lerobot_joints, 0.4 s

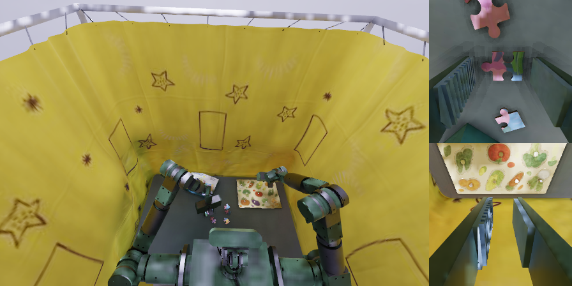R joints 64 111 -75 -105 1 -21 24, 486 -261 228, 42 -1 -91, 0 100 0, 18. L joints -55 115 70 -113 -16 -27 -41, 356 93 23, 0 0 -100, -40 92 0, 50. Camera -117 74 1147, 70 0 -71, 2 -100 3
{"right_j1.pos": 64.2, "right_j2.pos": 110.6, "right_j3.pos": -74.8, "right_j4.pos": -105.0, "right_j5.pos": 1.4, "right_j6.pos": -21.3, "right_j7.pos": 23.9, "right_grip.pos": 21, "left_j1.pos": -55.0, "left_j2.pos": 115.1, "left_j3.pos": 69.7, "left_j4.pos": -112.9, "left_j5.pos": -16.0, "left_j6.pos": -26.7, "left_j7.pos": -40.6, "left_grip.pos": 58}

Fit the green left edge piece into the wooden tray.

{"right_j1.pos": 64.3, "right_j2.pos": 110.7, "right_j3.pos": -74.7, "right_j4.pos": -105.5, "right_j5.pos": 1.5, "right_j6.pos": -20.9, "right_j7.pos": 23.9, "right_grip.pos": 21, "left_j1.pos": -52.3, "left_j2.pos": 114.0, "left_j3.pos": 69.2, "left_j4.pos": -111.8, "left_j5.pos": -10.4, "left_j6.pos": -25.6, "left_j7.pos": -45.3, "left_grip.pos": 57}
